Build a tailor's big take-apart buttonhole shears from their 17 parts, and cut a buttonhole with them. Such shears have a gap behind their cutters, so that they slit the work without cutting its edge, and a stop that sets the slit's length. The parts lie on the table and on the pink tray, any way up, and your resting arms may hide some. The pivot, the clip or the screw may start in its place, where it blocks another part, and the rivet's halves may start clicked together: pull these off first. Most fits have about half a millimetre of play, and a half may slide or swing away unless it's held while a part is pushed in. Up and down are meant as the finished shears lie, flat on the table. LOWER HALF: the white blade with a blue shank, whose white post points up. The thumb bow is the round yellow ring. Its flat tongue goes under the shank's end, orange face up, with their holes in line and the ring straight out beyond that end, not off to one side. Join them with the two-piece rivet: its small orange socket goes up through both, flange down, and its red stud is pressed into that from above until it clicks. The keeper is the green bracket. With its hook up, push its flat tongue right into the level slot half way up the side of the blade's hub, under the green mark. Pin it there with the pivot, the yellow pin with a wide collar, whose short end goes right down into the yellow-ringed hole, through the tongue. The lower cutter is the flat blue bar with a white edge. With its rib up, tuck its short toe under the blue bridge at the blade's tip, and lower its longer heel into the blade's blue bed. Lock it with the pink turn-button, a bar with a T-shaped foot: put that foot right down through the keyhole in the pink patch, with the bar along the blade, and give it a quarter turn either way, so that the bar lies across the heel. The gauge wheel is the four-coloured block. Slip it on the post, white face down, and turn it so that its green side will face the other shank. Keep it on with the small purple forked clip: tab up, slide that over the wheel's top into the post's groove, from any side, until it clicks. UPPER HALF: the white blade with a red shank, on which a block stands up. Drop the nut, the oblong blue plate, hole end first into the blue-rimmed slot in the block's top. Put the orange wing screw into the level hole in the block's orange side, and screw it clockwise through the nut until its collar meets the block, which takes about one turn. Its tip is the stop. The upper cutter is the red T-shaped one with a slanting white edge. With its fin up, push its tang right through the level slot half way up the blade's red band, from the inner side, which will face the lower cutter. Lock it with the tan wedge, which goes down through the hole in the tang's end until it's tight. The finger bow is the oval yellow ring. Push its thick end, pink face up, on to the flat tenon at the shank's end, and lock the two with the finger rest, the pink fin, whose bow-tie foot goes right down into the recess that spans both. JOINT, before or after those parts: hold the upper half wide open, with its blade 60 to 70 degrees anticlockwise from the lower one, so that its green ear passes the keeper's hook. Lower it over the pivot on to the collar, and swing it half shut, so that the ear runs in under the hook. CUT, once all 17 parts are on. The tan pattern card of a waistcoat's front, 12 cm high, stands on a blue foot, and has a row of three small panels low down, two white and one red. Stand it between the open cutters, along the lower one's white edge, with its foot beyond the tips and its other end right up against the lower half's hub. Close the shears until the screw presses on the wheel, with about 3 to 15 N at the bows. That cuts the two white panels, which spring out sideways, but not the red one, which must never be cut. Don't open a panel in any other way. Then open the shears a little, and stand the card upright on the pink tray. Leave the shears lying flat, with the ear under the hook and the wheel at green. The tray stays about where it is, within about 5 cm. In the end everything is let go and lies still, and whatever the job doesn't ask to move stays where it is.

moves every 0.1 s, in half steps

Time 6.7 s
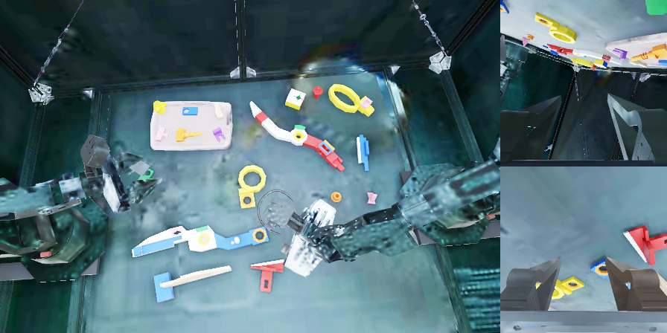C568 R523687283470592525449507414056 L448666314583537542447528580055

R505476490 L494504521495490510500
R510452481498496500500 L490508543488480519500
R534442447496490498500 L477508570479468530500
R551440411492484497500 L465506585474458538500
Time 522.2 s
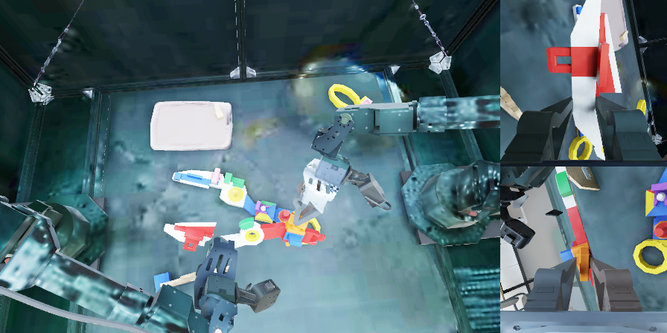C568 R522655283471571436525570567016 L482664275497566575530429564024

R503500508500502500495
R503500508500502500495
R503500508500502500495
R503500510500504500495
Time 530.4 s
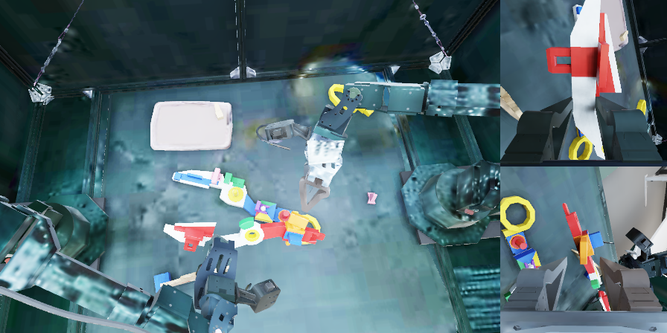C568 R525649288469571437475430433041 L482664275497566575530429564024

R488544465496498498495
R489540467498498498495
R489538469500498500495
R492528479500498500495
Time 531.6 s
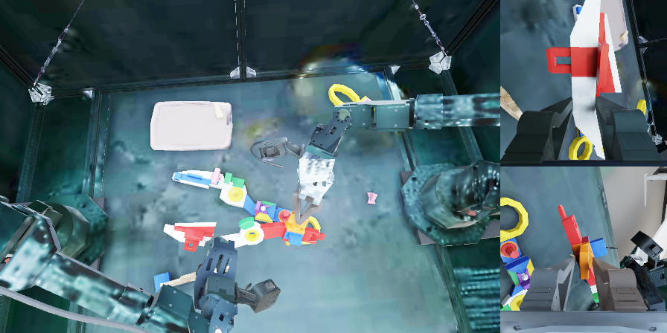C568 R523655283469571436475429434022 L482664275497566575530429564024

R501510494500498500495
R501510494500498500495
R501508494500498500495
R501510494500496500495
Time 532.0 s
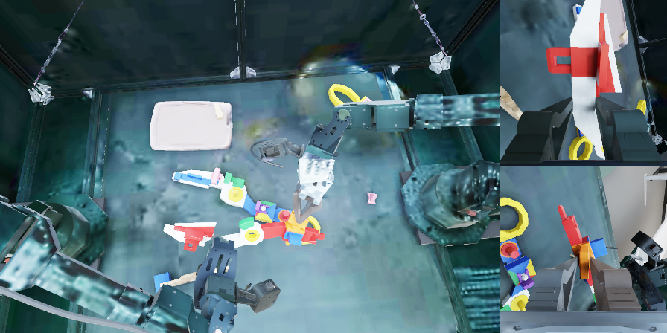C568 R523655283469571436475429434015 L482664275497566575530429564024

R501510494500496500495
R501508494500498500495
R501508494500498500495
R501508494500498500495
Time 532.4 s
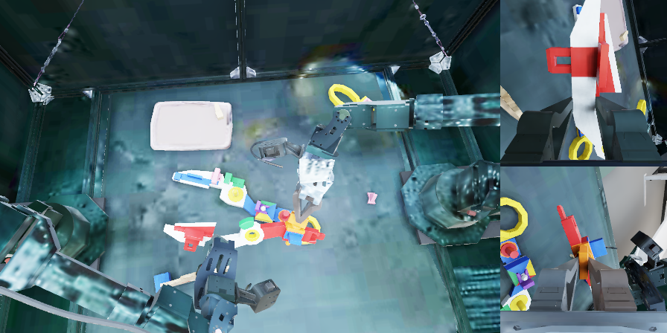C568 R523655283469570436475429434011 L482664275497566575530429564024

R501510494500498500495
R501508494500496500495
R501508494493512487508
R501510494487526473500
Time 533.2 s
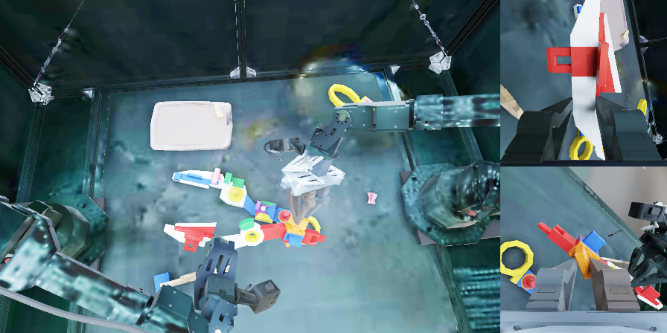C568 R522655282470570436428439467015 L482664275497566575530429564024

R500510498487528473508
R502512498493512485508
R502512502499504494500 L500496502
R502512500
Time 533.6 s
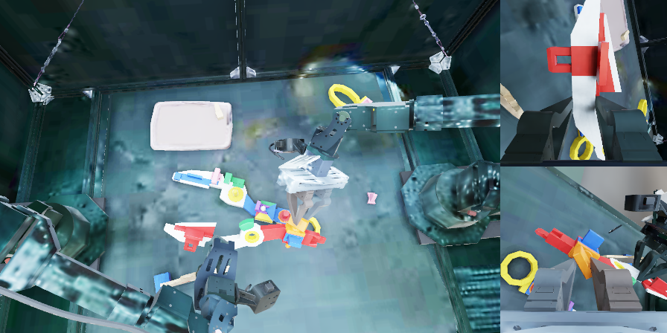C568 R522655282470570435422443475017 L482664275497566575530429564024

R502512500
R502512500
R502512500
R502512500
R502512500
R502512500498502496508
R502512500
R502512502
R502512500
R502512500
R502512500
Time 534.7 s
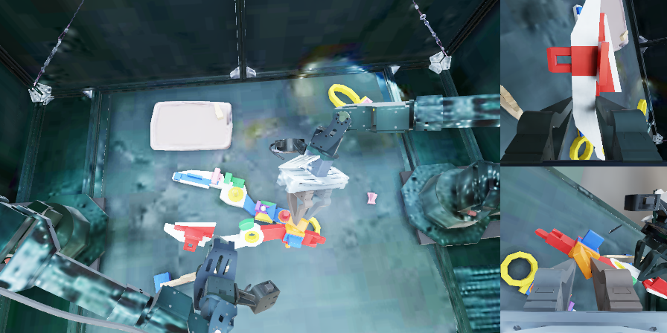C568 R522655282470570435421444475018 L482664275497566575530429564024

R502512500500502496528
R502512500500502496528
R500508500500500500518
R500504500 L498502498
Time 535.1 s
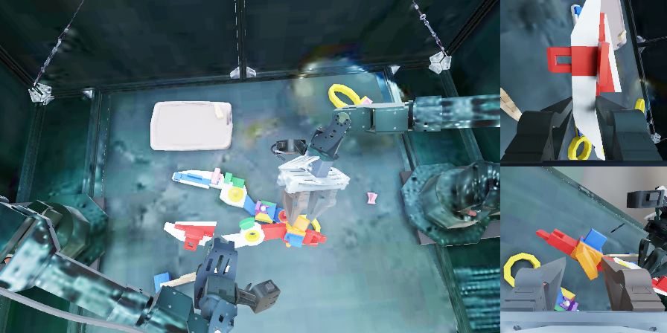C568 R523656282471570435419446477045 L482663276498565576530428563024

L498504496
L498502498
hold
hold
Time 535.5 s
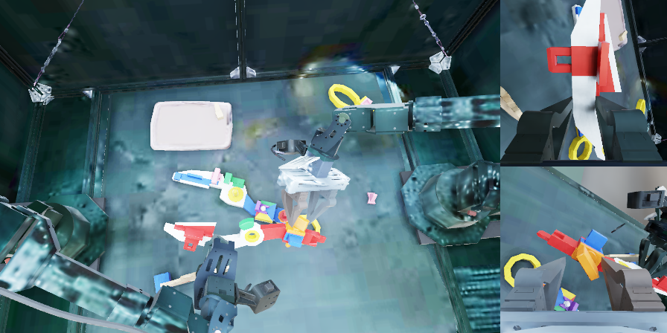C568 R523656282471570435419445477045 L482664275497566575530429563024

hold
R504480517
R511458533502498504500
R514442544
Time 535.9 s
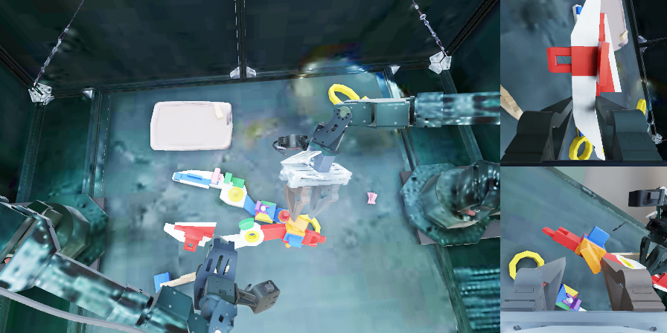C568 R524654285472570435419446477045 L482664275497566575530429564024

R512430543503500508500
R507450527503500506500
R501468510
R498478502
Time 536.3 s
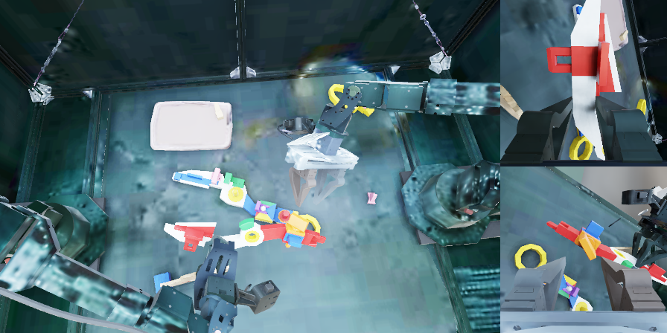C568 R526649290471570435420445477045 L482664275497566575530429564024

R496480500
R496482500
R496482498
R496482500
R496482500
R496482500
R496482500
R496482500
R496482500
R498486498
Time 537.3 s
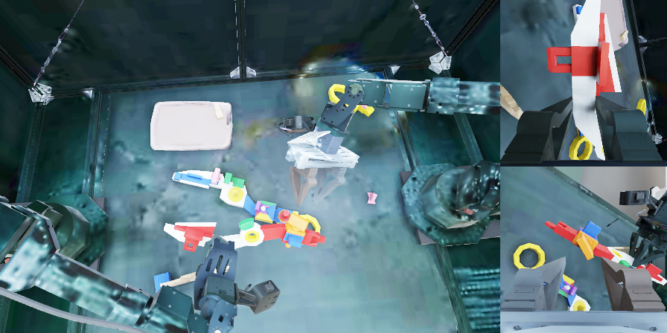C568 R526647290470570436421444476045 L482664275498566575530429564024

R498492498
R500496498
hold
hold
R521516496497510490460 L486484501496496498490
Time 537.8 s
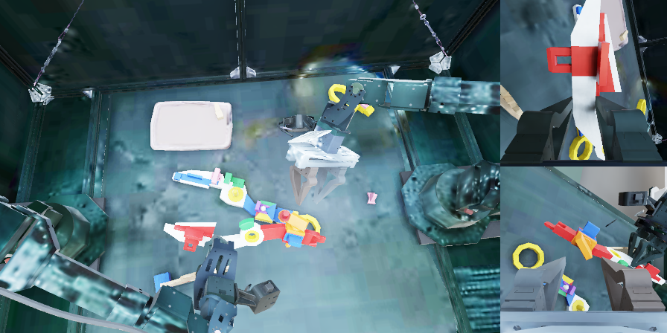C568 R526647290469570436420444477039 L482663275497566575530429564024

R543536494494524479460 L472468503494494497490
R562576486490546461469 L428478513483480492490
R566606481487562448489 L389498521471466487490
R543630468488572442500 L382524532456444477490
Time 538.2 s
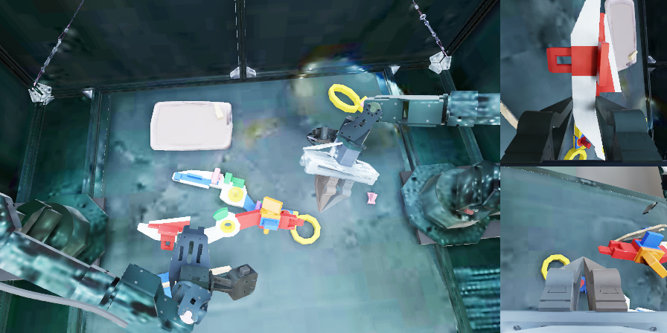C568 R534658288467574441407464507000 L468660278492576565514436576024

R522642460490576439500 L393544539447428470490
R486642456494570445500 L453562545441414466490
R464640458497564451500 L507570545441406464490
R463624468499546466500 L570570539449410467490
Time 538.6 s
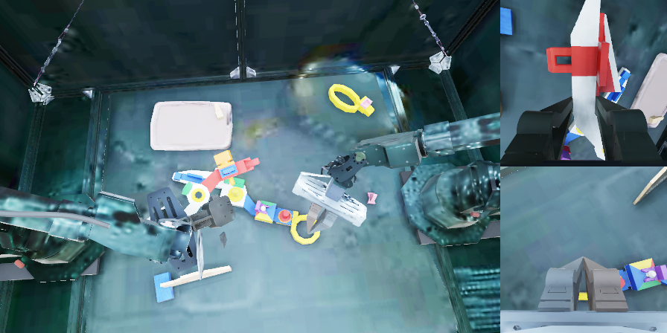C568 R531677282468581451411492546000 L461667285487593533465464587024

R468606477502528478500 L609564533455418469490
R483582490501514488500 L630562521466436474490
R496566496501506492500 L635560516474448479490
R506552501 L598562508483470488490
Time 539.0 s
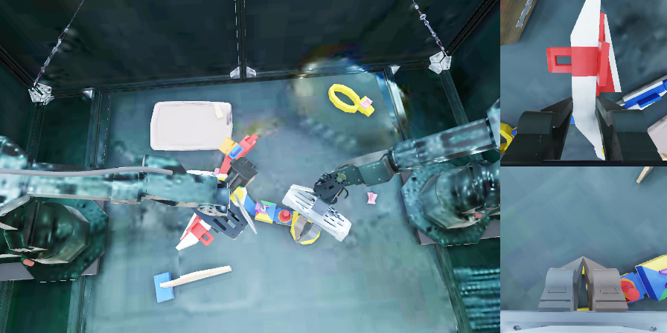C568 R526692279469584456417499556000 L482678291495600506424492565024

R514544503 L560564502488486495490
R516532502 L530544499494494499490
R518526502501502494500 L516526498
R518522502501502494500 L510512497
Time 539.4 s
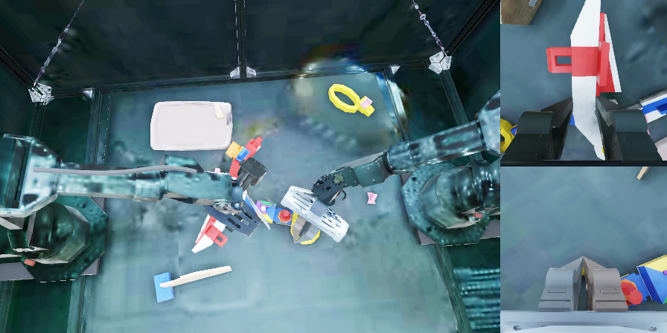C568 R526694280468584456418498557000 L486683291496600503421495561024

R518520502501500494500 L508512499
R518520502501500494500 L508512499
R518520500501500494500 L508510499
R520520502501500494500 L508512499
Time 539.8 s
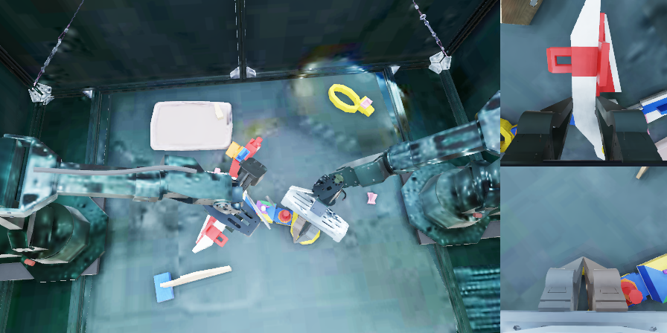C568 R526694280467584456418498557000 L486683291496600503421495561024

R518520500501498492500 L508512499
R518518500501498492500 L508506499
R516518502501500494500 L506506499
R514516501 L506506499
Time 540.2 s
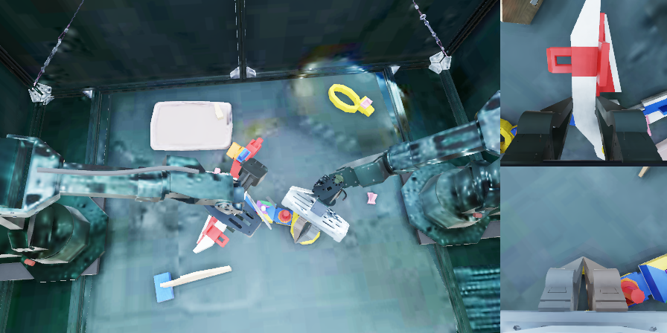C568 R526695280468584456418498557000 L487683291496600503421495561024

R514516501 L506506499
R516516502 L504506498
R516518502 L504506498
R514514501 L506506499
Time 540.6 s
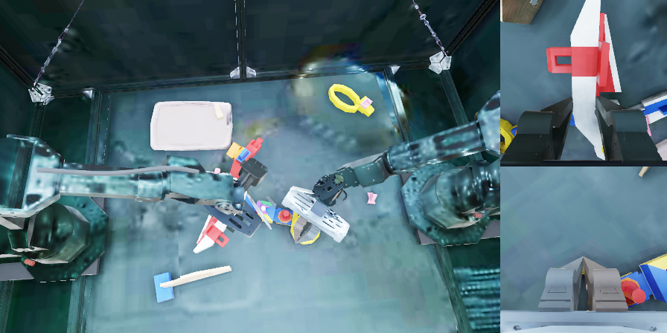C568 R526695280468584456418499557000 L487683291496600503421495561024

R512514499 L506506499
R514514501 L506506499
R514514501 L504506498
R514514501 L506506499
R514514501 L504506500
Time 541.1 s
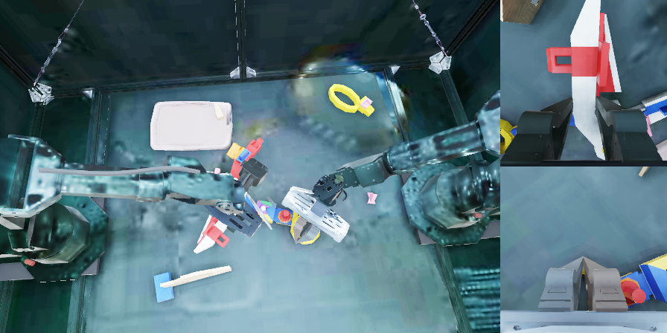C568 R526695280468584456418499557000 L487684291496600503421495561024

R514514501 L502504500
R514514501 L502504500
R514514501 L502504500
R512512499 L502504500
R510512499 L504502500
R510510501 L504502500
R510510501 L502504500
R510510501 L502504500
R510510501 L502504500
R510510501 L502504500
R510510501 L502504500
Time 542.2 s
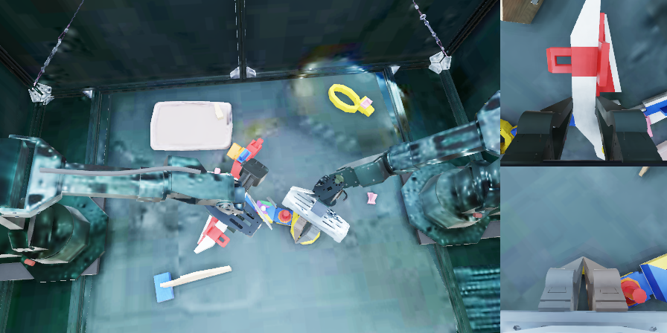C568 R526695279468584456418499557000 L487684291496600503421496561024

R508510501
R508510501
R508510501
R510510501
R510510501
R510510501
R508510501
R508510501 L500506498
R510510501 L502512496500502498490
R510510501 L505516494
R510510501 L502516496
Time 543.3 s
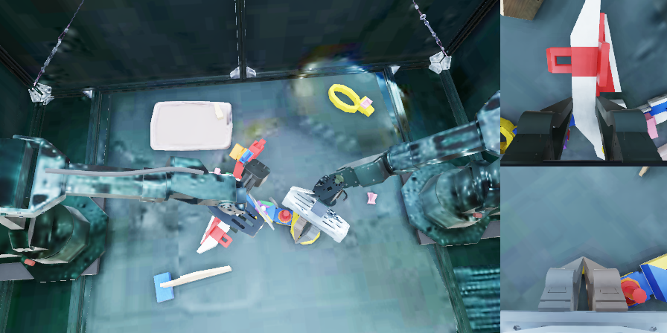C568 R526695279468584456418499557000 L489685291498600502421497561024

R508510501 L496512496
R510510501 L494508495
R510510501 L492506495
R510510501 L492506495
R510510501 L492506495
R510510501 L492506495
R508510501 L493506493
R510510501 L492506495
R510510501 L492506495
R510510501 L492506495
R510510501 L493506493
R510510501 L492504495
R508510501 L494504497
R508510501 L494504497
R510510501 L494504497
R510510501 L496502496
R508510501 L496502496
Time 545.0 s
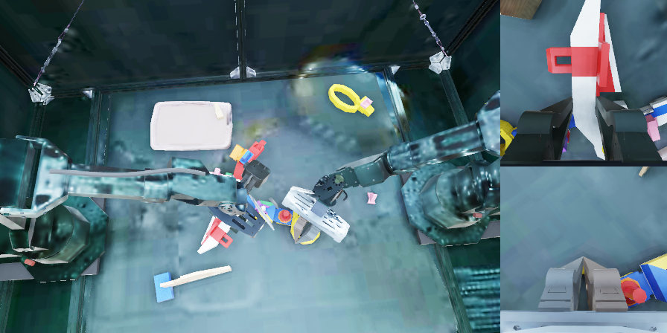C568 R526695279468584456418499558000 L489686291498600502421497561024

R510510501 L496502498
R510510501 L496502498
R510510501 L496502498
R510510501 L496502498
R510510501 L498502498
R510510501
R508510501
R508510501
R508510501
R510510501
R510510501
R510510501
R510512501
R510510501 L500508500
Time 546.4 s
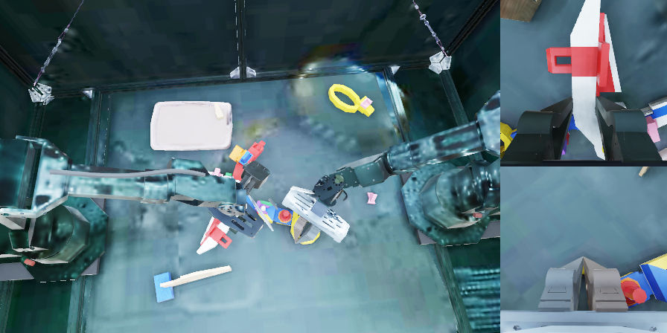C568 R526695279468584456418499558000 L488687291497600502421496561024

R510510501 L500514498
R508510501 L498522498
R510510501 L500522498
R510510501 L500522500
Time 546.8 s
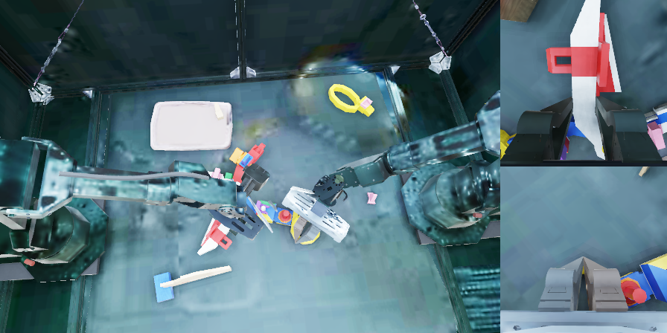C568 R526695279468584456418499558000 L488690291497600502421496562024

R510510501 L500520500
R508510501 L500516500
R508510501 L500516500
R510510501 L500516500
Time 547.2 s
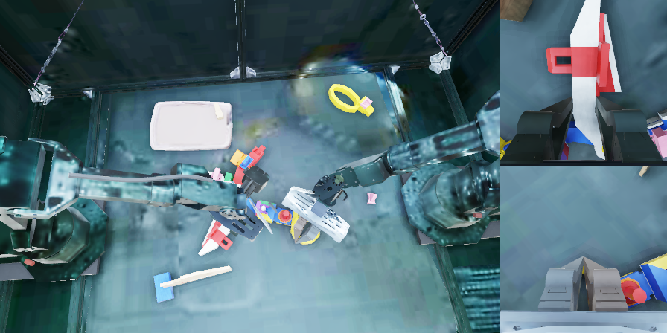C568 R526695279468584456418499558000 L488693291497600502421496562024

R510510501 L500516500
R510510501 L498510500
R510510501 L500506500
R510510501 L498504500
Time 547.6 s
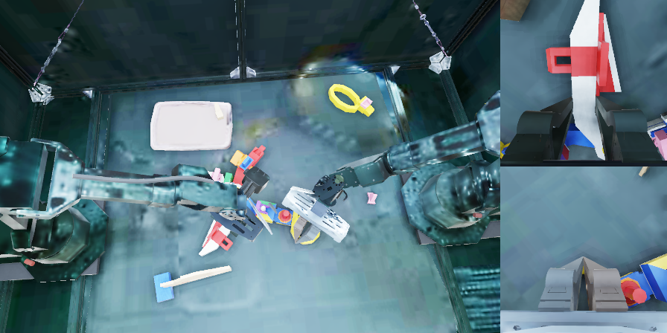C568 R526695279468584456418499558000 L488694291498600503422497562024

R510510501 L498504500
R510510501 L498504500
R508510501
R510510501 L498504500
R510510501 L498504500
R508510501 L498504500
R510510501 L498504500
R510510501
R510510501
R508510501
R508510501
R510510501
R510510501
R510510501
R510510501
R510510501 L494500501500510500490
R508510501 L487498505500520500490
R510510501 L481496506500528500490
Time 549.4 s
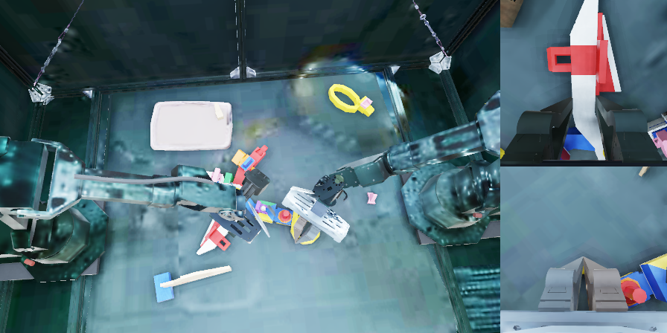C568 R526695279468584456418499558000 L487695291497600503427496568024

R508510501 L481494506500528498490
R508510501 L483492508500526498490
R508510501 L483492508500526498490
R510510501 L483494508500526498490
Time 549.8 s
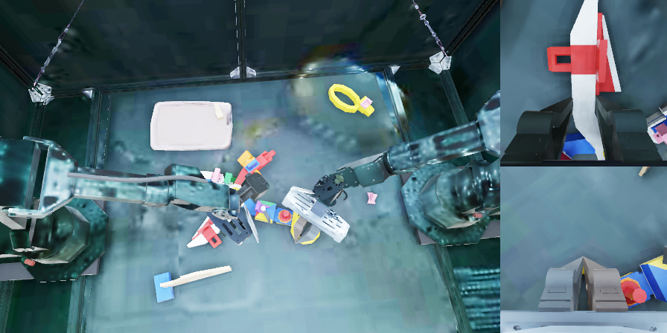C568 R526695279468584456418499558000 L484696292497600503439496579024

R510510501 L483492508500526498490
R510510501 L489492507500518498490
R508510501 L491492507500516498490
R508510501 L489492509500520498490
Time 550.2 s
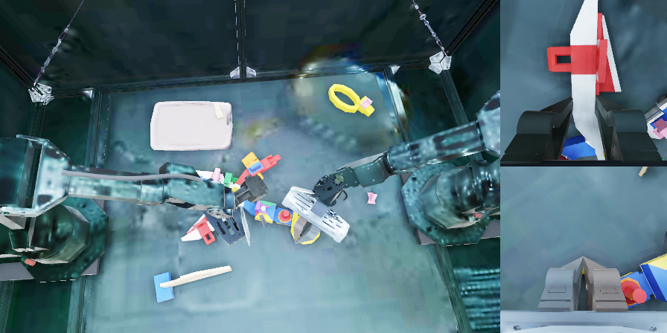C568 R526695279468584456418499558000 L481696293498600504450496587024

R510510501 L491492507500516498490
R510510501 L491492509500516496490
R508510501 L489492509500520498490
R510510501 L491492507500514498490
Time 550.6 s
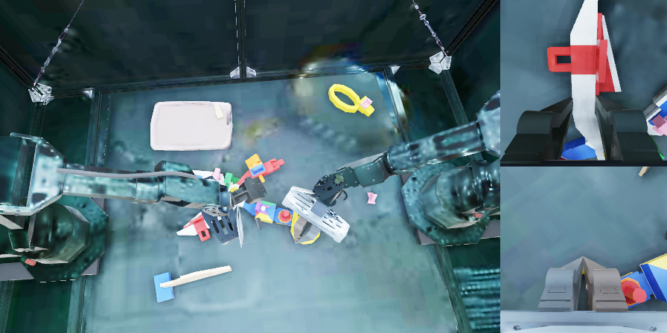C568 R526695279468584456418499558000 L480696294498600504459496591024

R508510501 L495492506500508498490
R510510501 L500492504
R510510501 L500492502
R510510501 L500492502
R510510501 L500492502
R508510501 L500492502
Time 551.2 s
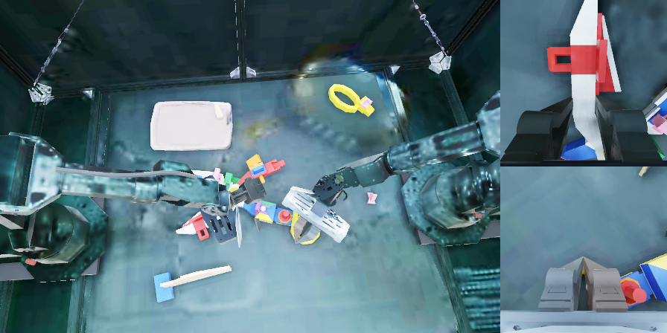C568 R526695279468584456418499558000 L479696294498600504461496592024

R510510501 L500492502
R510510501 L500492502
R508510501 L502492502
R510510501 L502494502
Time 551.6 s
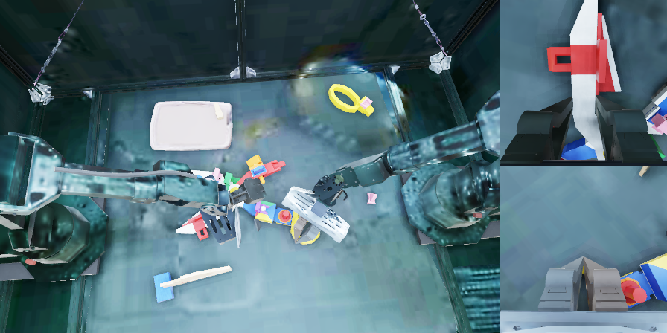C568 R526695279468584456418499558000 L479696294498600504462496592024

R510510501 L502494502
R510510501 L502494502
R510510501 L502494502
R510510501 L502494502
R510510501 L502494502
R508510501 L502494502
R508510501 L502494502
R508510501 L502494502
R508510501 L502496502
R508510501 L504496502
R508510501 L504496502
R508510501 L504498502
R508510501 L504498502
R502486498500500498500 L502502500
R496464498500500502500 L500504498500500500490
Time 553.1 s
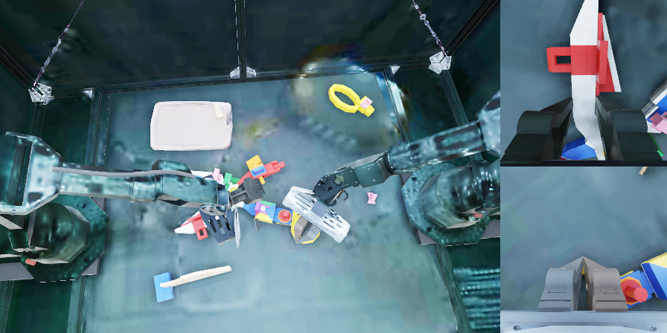C568 R527695280469585456418500558000 L479695294499600503462496592024

R520450518507488507500 L500504498500500502514
R540438536513480513500 L500504498500500500512
R567446567520470516540 L500504498500500500509
R583458591528460519540 L502504498
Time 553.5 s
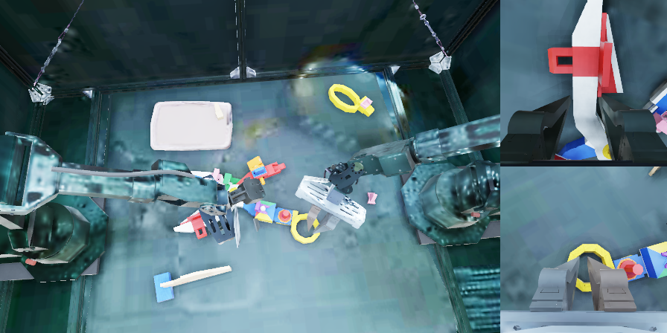C568 R534688285471586459412492547010 L479695294498600503462496592034

R592470606531456515540 L502484498
R591476612531456513522 L502464498
R586480617531456509509 L501444510
R584484619532456505500 L500434520
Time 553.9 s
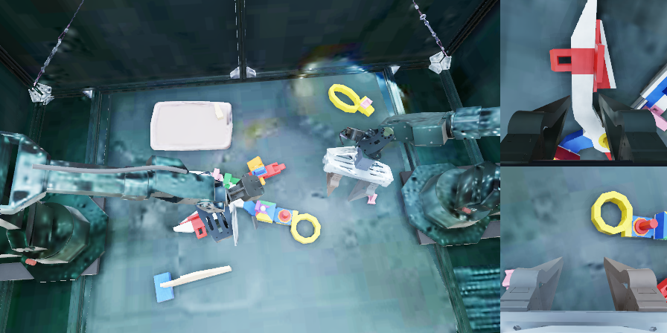C568 R551685304474591467404479516051 L478690294498600504462496592034

R580486625530454503500 L478450562
R575488628528454499500 L456472596
R569488632526456497500 L442490619
R558484639524458496500 L438498618
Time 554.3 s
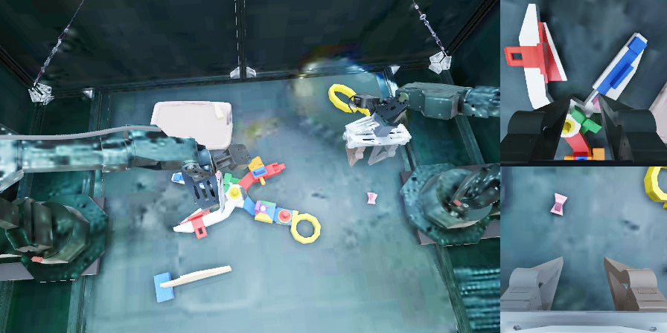C568 R568684328485596476404479479052 L470682311499600504462496593034

R554486642523456492500 L450498595
R549488646521456490500 L465494571
R543490649518458486500 L482498534
R539492653516458484500 L495502512
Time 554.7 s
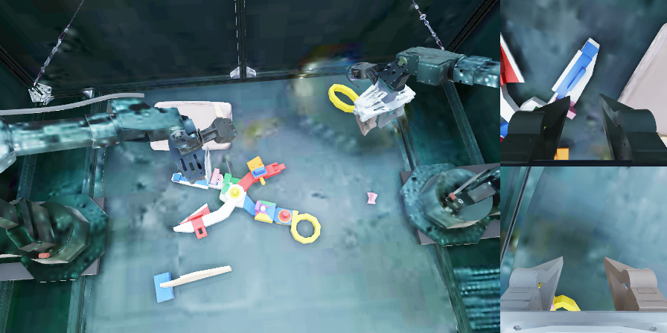C568 R578684351498598483414489451052 L464681323499600503461496592034

R529496652512458483500 L502504500
R523502651510460483500 L504504500
R510512618507470487500 L504504500
R501520589505480490500 L504504500
